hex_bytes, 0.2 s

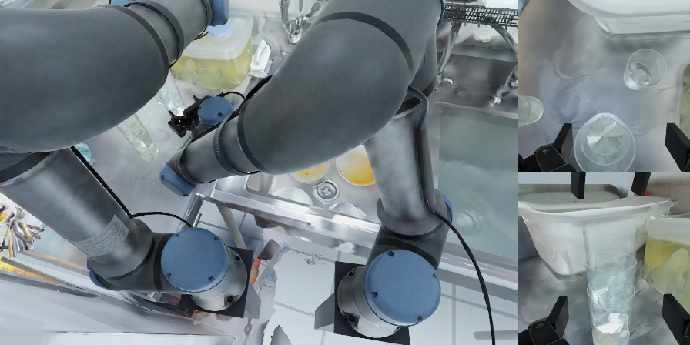R -279 633 609, -64 14 75, 76 0 65, 82. L -345 545 687, -33 94 11, 32 0 95, 82. Camera 764, -6 86 50, 100 7 0

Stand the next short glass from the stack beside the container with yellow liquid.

8008008008008008000F179679E7478008008000FE
